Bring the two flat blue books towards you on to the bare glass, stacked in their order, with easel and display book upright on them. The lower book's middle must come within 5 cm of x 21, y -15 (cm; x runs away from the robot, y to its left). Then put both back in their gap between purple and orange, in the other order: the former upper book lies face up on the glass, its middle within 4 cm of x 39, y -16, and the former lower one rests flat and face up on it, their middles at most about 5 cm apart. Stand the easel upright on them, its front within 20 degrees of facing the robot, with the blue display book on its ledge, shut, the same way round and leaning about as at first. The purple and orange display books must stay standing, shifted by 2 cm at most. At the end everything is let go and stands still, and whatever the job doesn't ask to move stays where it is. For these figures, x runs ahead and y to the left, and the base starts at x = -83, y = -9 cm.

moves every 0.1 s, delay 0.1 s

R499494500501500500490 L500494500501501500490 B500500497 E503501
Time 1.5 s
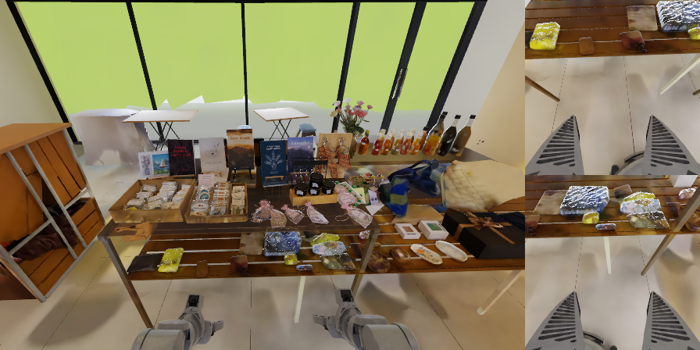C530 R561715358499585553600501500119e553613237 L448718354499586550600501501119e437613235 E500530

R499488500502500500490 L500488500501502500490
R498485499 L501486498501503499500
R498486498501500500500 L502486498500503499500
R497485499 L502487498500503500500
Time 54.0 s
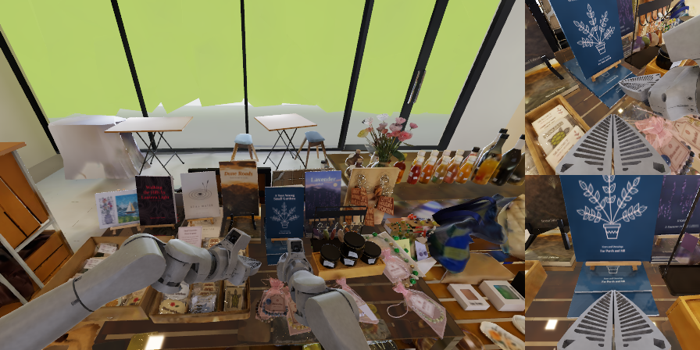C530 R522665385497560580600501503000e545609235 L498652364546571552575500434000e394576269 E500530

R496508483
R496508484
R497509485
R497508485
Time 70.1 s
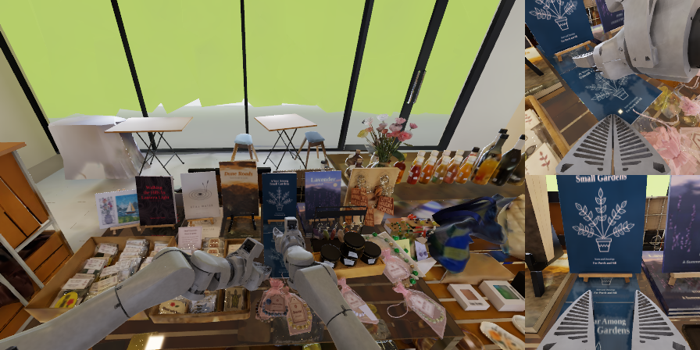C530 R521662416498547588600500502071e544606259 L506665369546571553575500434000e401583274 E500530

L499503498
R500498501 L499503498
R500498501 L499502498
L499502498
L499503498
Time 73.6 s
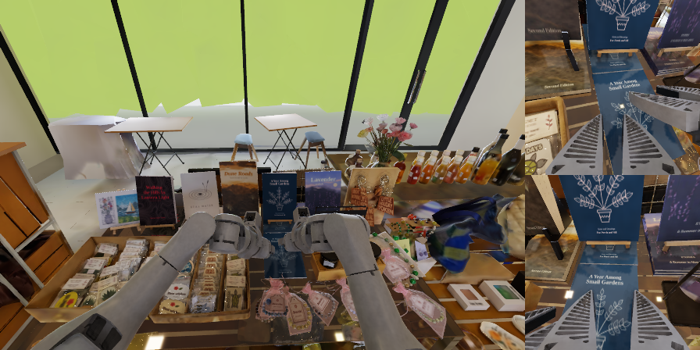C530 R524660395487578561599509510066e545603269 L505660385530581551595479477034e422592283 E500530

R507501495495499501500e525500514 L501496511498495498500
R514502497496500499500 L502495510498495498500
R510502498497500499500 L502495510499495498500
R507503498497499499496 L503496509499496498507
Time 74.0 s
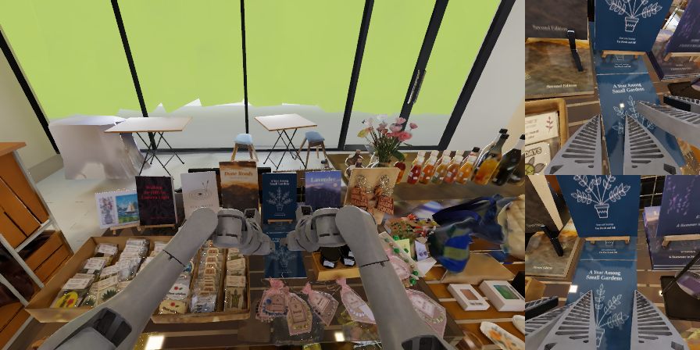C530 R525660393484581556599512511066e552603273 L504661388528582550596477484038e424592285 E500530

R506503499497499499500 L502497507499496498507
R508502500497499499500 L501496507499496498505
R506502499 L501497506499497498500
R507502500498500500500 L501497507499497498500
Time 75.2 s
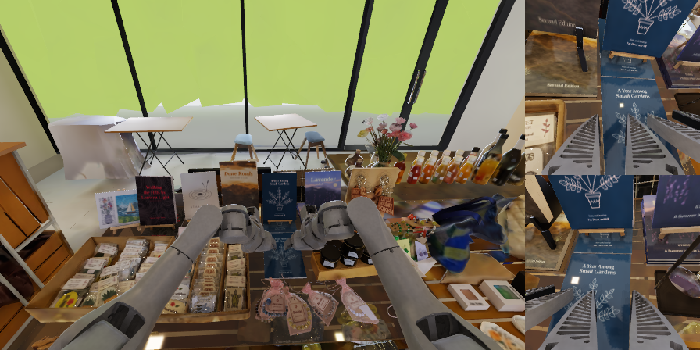C530 R528662392482585549598513512062e562601279 L505663391526583549596473494045e428592287 E500530

R502504501e516498503 L501500503
R508503503 L501500503e505503498
R505501502 L500499503e505503498
L503498500
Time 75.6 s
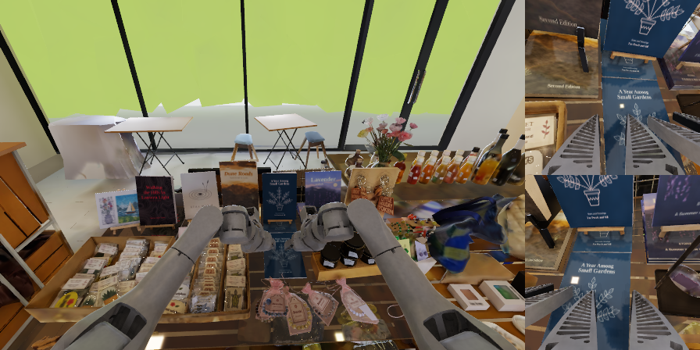C530 R528663392483585549598513512062e565601279 L504664392526583549596474494045e429592287 E500530

L501498501
L500497502
L500497503
L501497502
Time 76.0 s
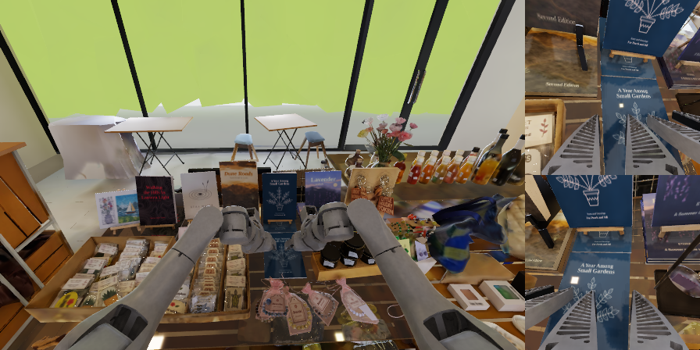C530 R529663392483585549598513512062e565601279 L505664392526583549596473494045e429593286 E500530

L500498501
L500498501
hold
hold
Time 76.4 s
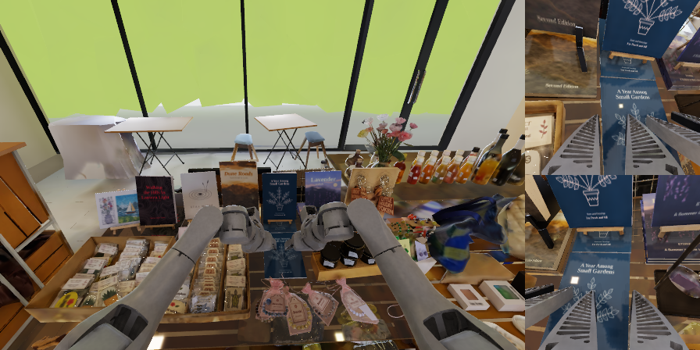C530 R529663392483585549598513512062e566601279 L505663392526583549596473494045e430593286 E500530

hold
R499501500 L501500500
R497501500 L503501500
R498502500 L502502500
R499503499e510499502 L501504500
R501504499e513498501 L501504499
R506503500 L501504498
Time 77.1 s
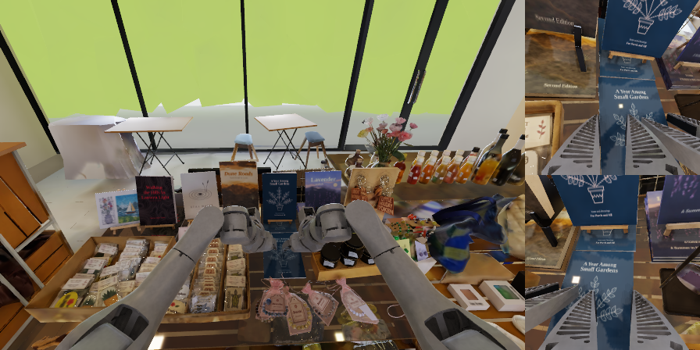C530 R527664391482585549598514512062e567601279 L505664392526583549596473494045e430593286 E500530

R504503499 L501504497
R500503497 L501504497
R500503497e510498501 L501504497
Re510498502 L500503497e504504497
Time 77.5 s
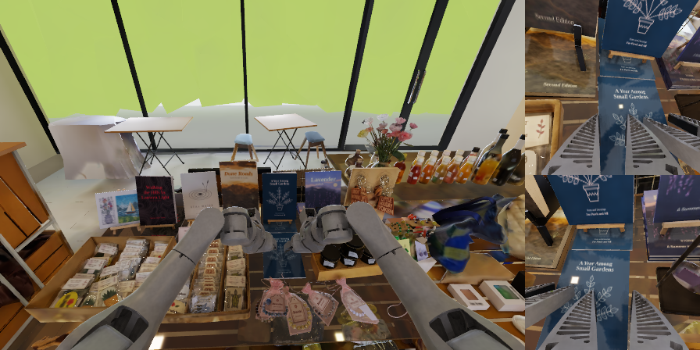C530 R528665391483585550598513512062e569601279 L506664392526583550596473494045e430593286 E500530

L501503497e505504497
R500501499499500500495 L502504497499501500495
R500501499499500499495 L501502499500501500495
L500502499
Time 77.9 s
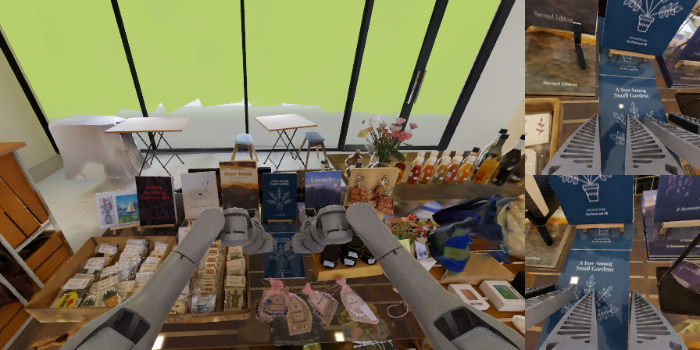C530 R528665391483585549599513511058e571600279 L506664391527583549596473494042e431594285 E500530

hold
hold
hold
R499500499500500500491 L499501499500500500491
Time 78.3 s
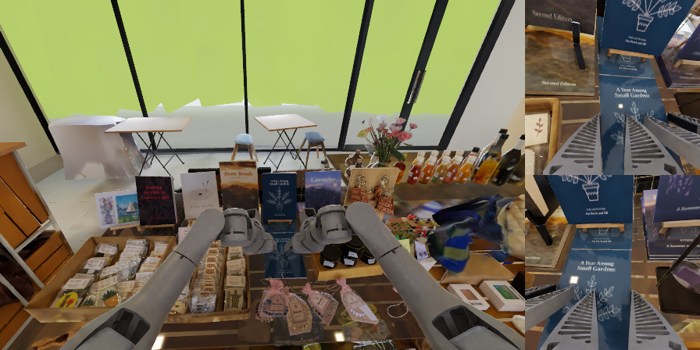C530 R528665391483586549599512511057e571600279 L506664391527583549596473494040e431594285 E500530

R499500499500500500491 L499501499500500500491
R498500500
R497500499 L503500499
R496500499 L503500499
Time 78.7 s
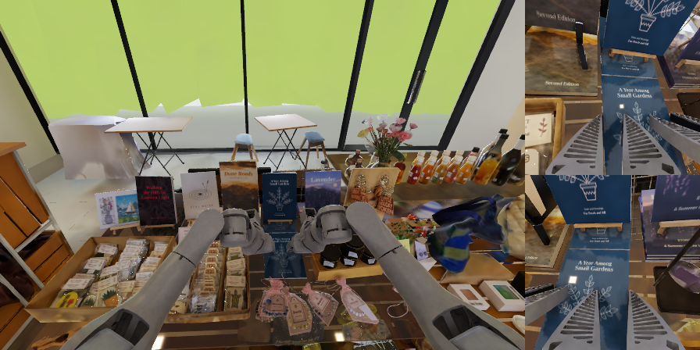C530 R529665391484586549599512511048e571600279 L505665392526583550596474494031e430594285 E500530

R496500499 L503500499
R497500499 L503500499
R497500499 L503500499
R496498499 L503498499
R496496499501499501500 L503496499
R496494499e509500498 L503495499501500500500
R497494499e511500498 L504494499
R498493501502500501500 L504493499
R498492502 L504492500502500499500
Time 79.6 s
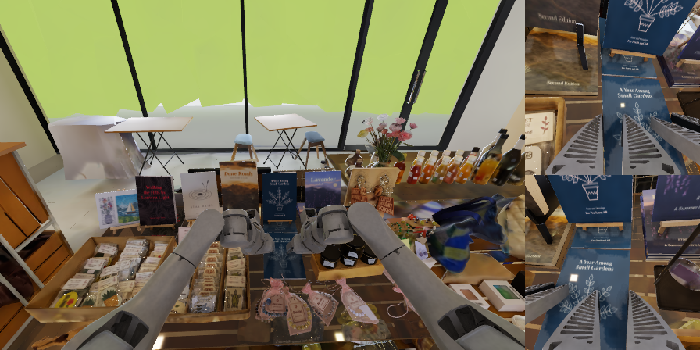C530 R529664391484585549599512512048e573600279 L505664391525583550596474494031e430595284 E500530

R497496500 L503495500
R496498500 L503497500
R497498500 L503497501
R497498500 L503497501
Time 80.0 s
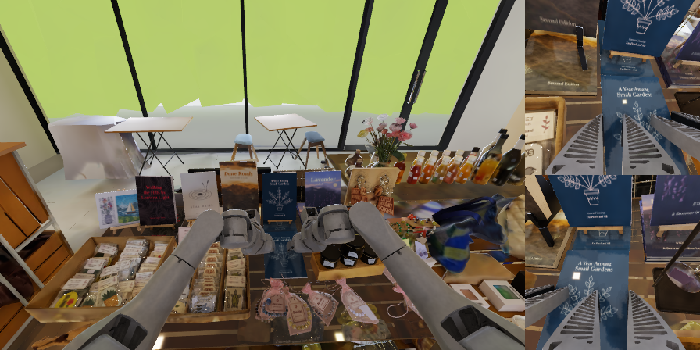C530 R529663391484585550599512512048e574600279 L505663391525582551596474494032e430595284 E500530

R497498500 L503497502
R497498500 L503497502
R496498500 L503497502
R496498500 L503497501
R497499500 L503498501
R497499500 L503498501
R497499500 L503498501
R497498500 L503498501
R497498500 L503498501
R497499503 L503498503
R497499505 L503498506
R498498509 L504497509
R498498512 L504497512
R499498513e505494509 L505497513
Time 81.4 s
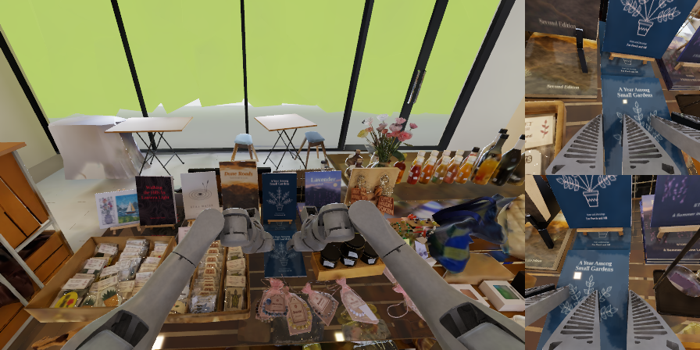C530 R529663393483585550598513512048e574599280 L505663393525582551596474494032e431594285 E500530

R499498513e506493509 L505496513
R500497512 L505496512
R499497510 L505496510
R498500507 L504498507
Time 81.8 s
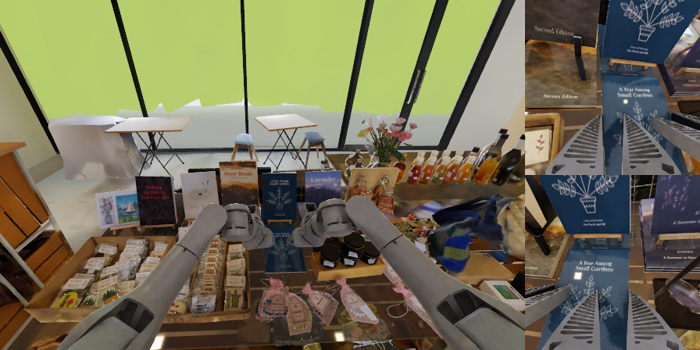C530 R529663397483585550598513512048e575597283 L505663397525582551596474494032e432592288 E500530

R498502506 L504499505
R498502503 L503501503e506502500
R498502502 L503501502e506503499
R498502501501500500513 L505501499499501499514
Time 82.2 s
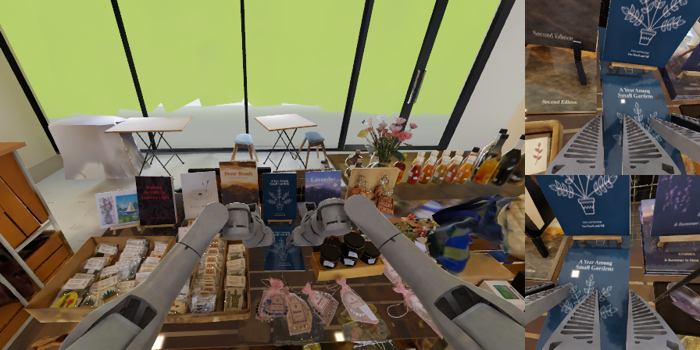C530 R529664398483585550598513512048e575596284 L505663399525582552596474494032e432592289 E500530

R498501501501500500513 L504500499499501499514
R500500501501500499507 L501499500500500499508
R502500501
R503501501e505499500 L499499501
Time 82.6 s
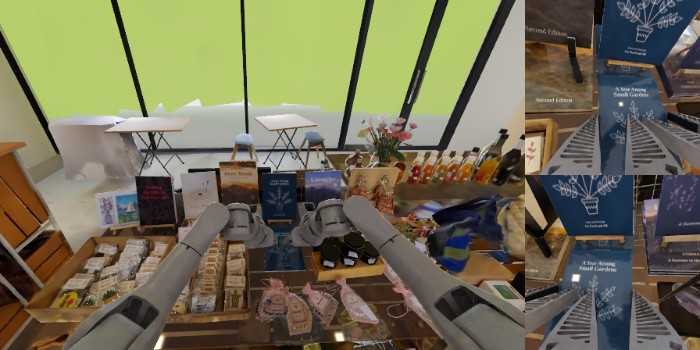C530 R528664398482584551598514513060e575597284 L507664398527582551596473493045e433592289 E500530

R503501501e505499500 L498499502
R503498503 L498500501
R501492501 L499494500
R501487500 L500488499
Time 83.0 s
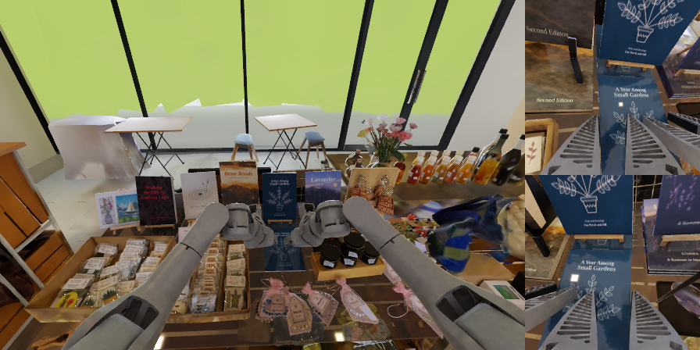C530 R528664398483584551598512512060e576596284 L506663398527582551596473493045e433592289 E500530

R500487499 L500488498
R497490500503501500507 L499489496
R493492500506501500507 L497488495
R493496499506502499500 L497489495501501501500
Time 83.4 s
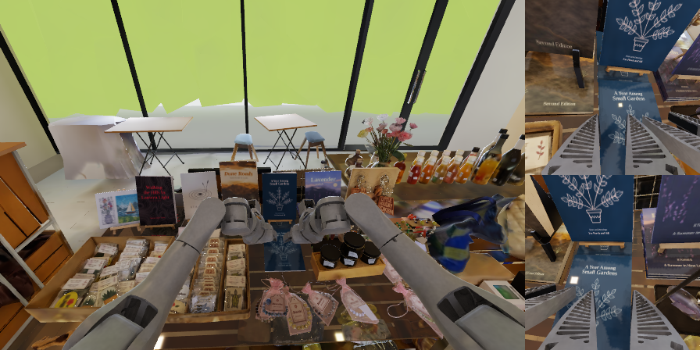C530 R527659398483583554599512512065e576597283 L506658398527581551596473493045e433592288 E500530

R494499499505502499507 L496490495
R491501500506501499507 L494490494
R491501501506501499500 L493491495
R491502502506501499507 L493492494
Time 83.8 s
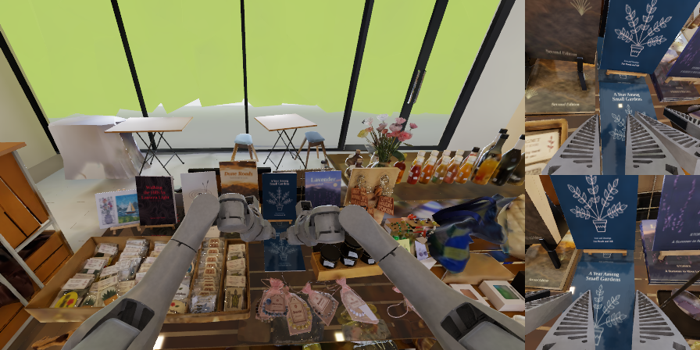C530 R525657400486577562599509510072e575600278 L504653396527581552596473493045e432593287 E500530

R491502505506501499506 L492491493501501501500
R491503504505501500500 L493492494
R493503505506501500507e492507489 L491493494
R493503506506501499507e490508487 L489493493e485496499
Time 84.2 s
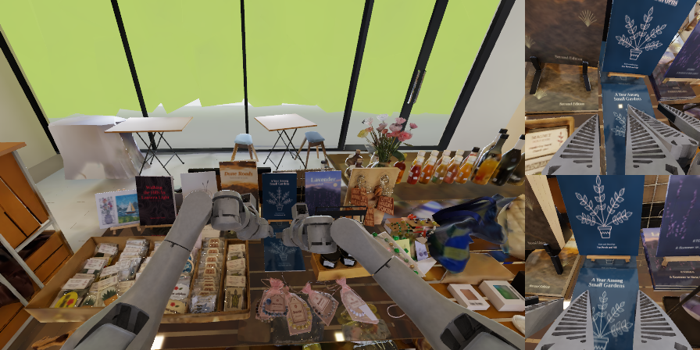C530 R523657402489572569599507509079e574602275 L502649394527581553596473492045e430594285 E500530

R492504503505501500500 L490494493500501501500e481494500
R494505505506501500508 L485494497
R495507506506501499507 L486493496502500502500
R497507506505502499500 L488495494
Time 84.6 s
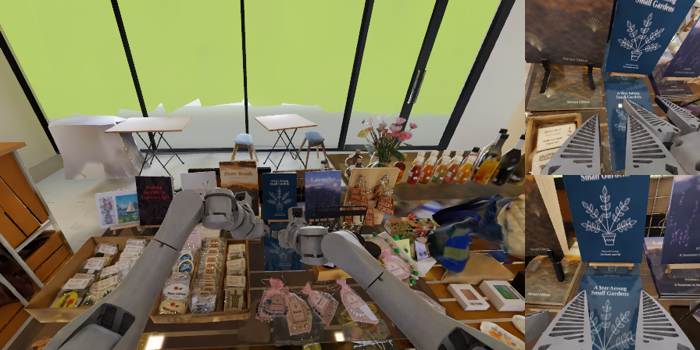C530 R520656406490565576600505508088e571604271 L498646392528580553596473490045e424591285 E500530

R496506506505501499507 L488497492e452463512
R496507506506501499507 L486496493e450459513
R497506506506501500500e491504491 L464492506502496503500e464472504
R496507505506501500508e490504491 L473492504502499502500e481489495
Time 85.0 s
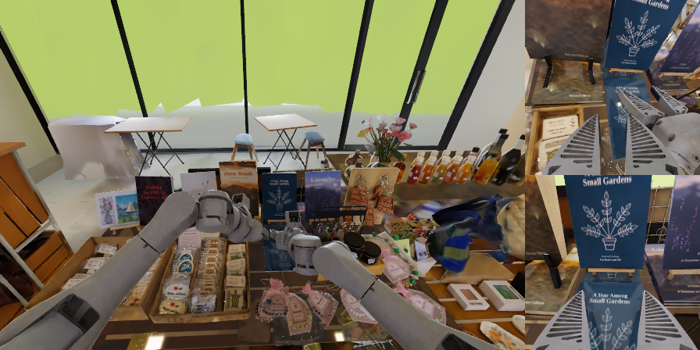C530 R519657410493557582600502507095e569605268 L493643389527580554596474490045e411583286 E500530

R497508505506502500507 L486497494
R497508505505501499500 L488498493
R497507505505501499507 L489499493501501501500
R497505506505501499507 L489500493e484488496
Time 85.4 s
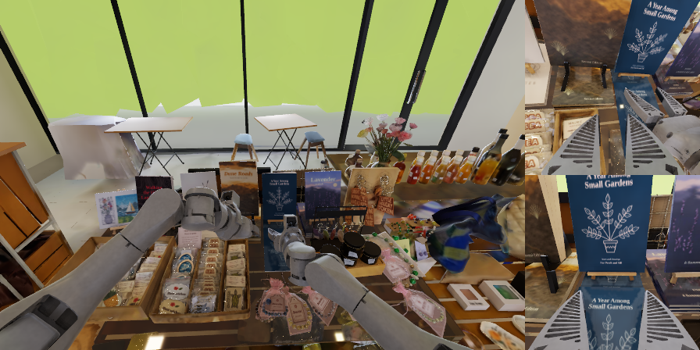C530 R519659412495550586600501505103e566607266 L489641387528580554596474489045e406580284 E500530

R497504506504501499500 L490501493e483485497
R498503505504501499500 L488498498
R498502505504500500507 L491498498
R498503504504500500507 L494499496
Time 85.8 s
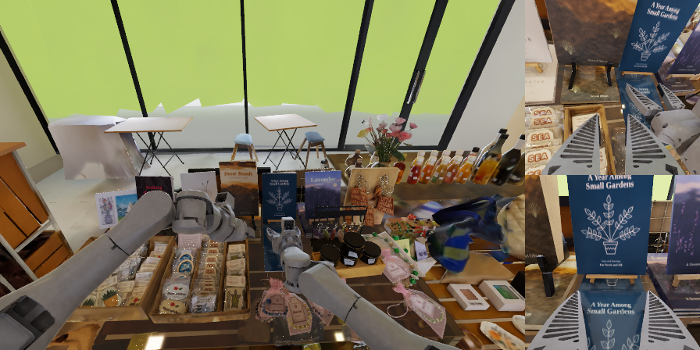C530 R518660415497545589600500503109e564607266 L485641385527580554596475488045e401576282 E500530

R498503504503501499500 L494500496e489487498
R497503504503500499500 L494501496501500501500e488485499
R498501504503500500500 L491498500
R499502503503500500500 L494498499
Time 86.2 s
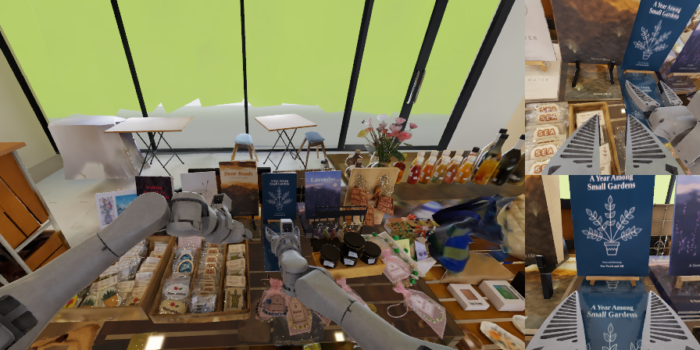C530 R518661417498541591600499502113e561607266 L483641384527579554596475488045e397573281 E500530

R499501502 L496500498
R499502502502500499507 L497500498e493489500
R499501503502500499507 L497500498e492486501
R498501502 L494498501
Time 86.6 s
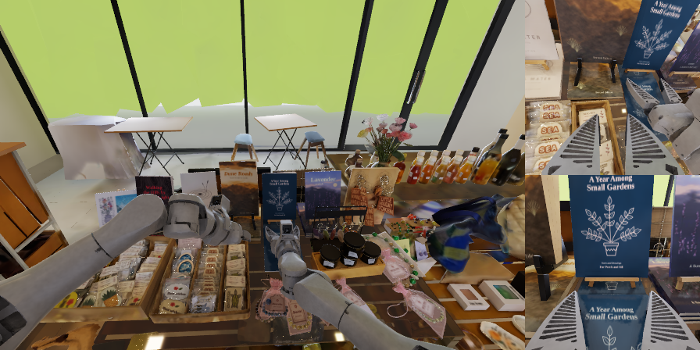C530 R518661418499538592600499502117e560607266 L482641383527580554596476488045e396570281 E500530

R499500502502500500500 L496499500
R499501502 L498500498
R499502501502500500500 L498501498
R498500502 L498501498e494489500
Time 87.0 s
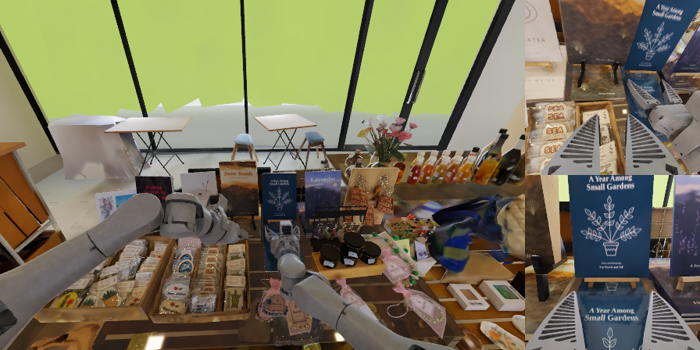C530 R518662419500536593600499501119e559606266 L480641383526579555596476488045e394568280 E500530

R498501502502500499500 L498500498500501500500e493487501
R499500502 L495497501
R499501502 L496499500
R499500502502500500500 L498500498
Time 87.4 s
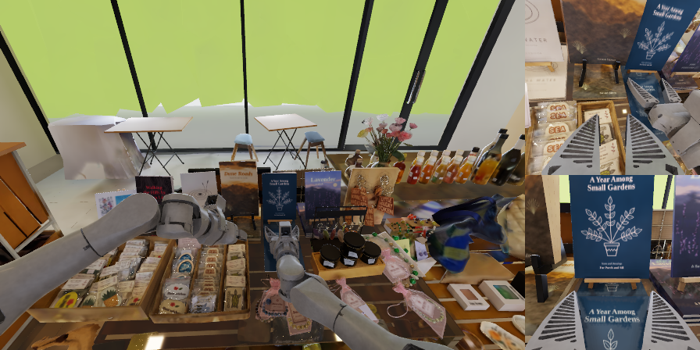C530 R518662419500535594600498500119e557606267 L479641382527579555596476487045e392565280 E500530

R499500502 L498501498
R499501501502500499500 L498500498e495491499
L499500498e496491500
L498498501
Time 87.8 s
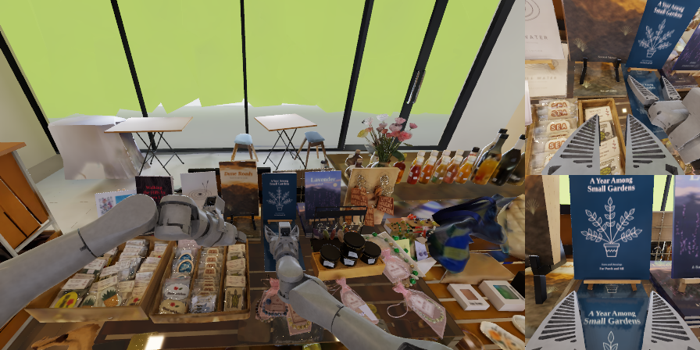C530 R518662420501533594600498500119e556606267 L478641381527579554596476487045e391563280 E500530

hold
hold
hold
hold
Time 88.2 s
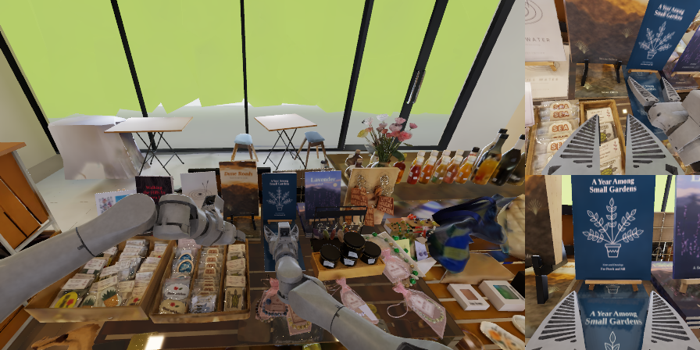C530 R517662420501532595600498500119e556606268 L478641382527579555596476488045e391562280 E500530

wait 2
R500501505
R500501509
R498499510
R498499508
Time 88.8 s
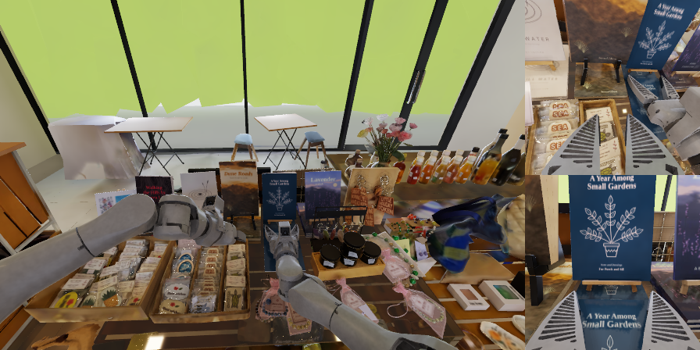C530 R518662422501532595600497500119e555605269 L478641381527579555596476487045e391562280 E500530

R498499507
R499499507
R499499508
R500499507
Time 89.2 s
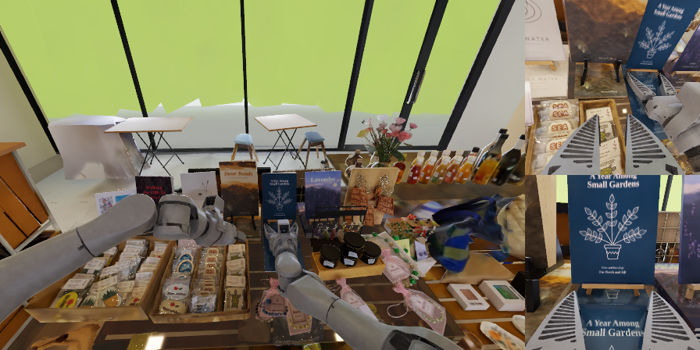C530 R517662425501532595600497500119e553604272 L478641381527579555596476487045e391562280 E500530

R500498507
R500499506
R500499506
R500499504
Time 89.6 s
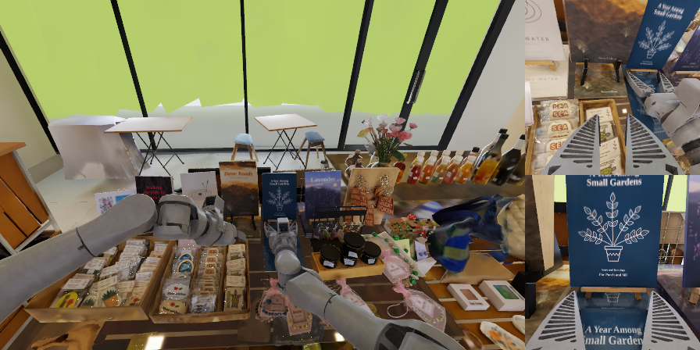C530 R517663427501532595600497500119e551603274 L478641381527579555596476487045e391562280 E500530

R501498504
R501499504
R501499503500500501491
R501499502500500501491
